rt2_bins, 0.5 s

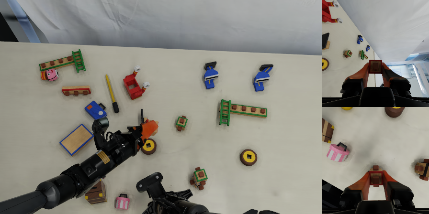R 155 -35 31, 23 14 -96, 51 -86 0, 31. L 314 2 223, 69 -70 -18, -7 -31 95, 31. Camera -17 -42 989, 46 2 -89, 4 -100 0

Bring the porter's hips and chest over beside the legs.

0 127 129 121 128 128 128 255 128 128 128 128 128 128 255
